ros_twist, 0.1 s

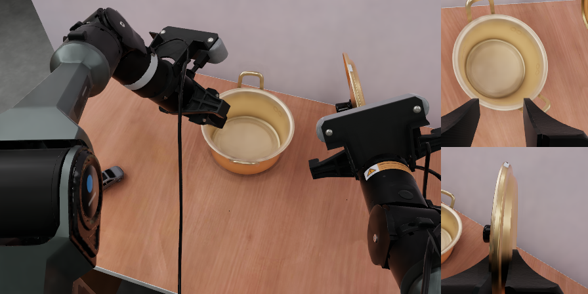R 368 -77 185, 89 18 -42, 35 -86 36, 10. L 350 155 143, 31 -44 -84, -31 -88 35, 45. Camera -27 10 658, 53 17 -83, 31 -95 0

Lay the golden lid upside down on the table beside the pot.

right_twist: {linear: {x: 0.001, y: -0.046, z: -0.053}, angular: {x: -1.18, y: -0.02, z: 0.47}}
right_gripper: {position: 0.000}
left_twist: {linear: {x: -0.123, y: 0.209, z: -0.080}, angular: {x: 0.69, y: 0.27, z: -0.39}}
left_gripper: {position: 0.046}
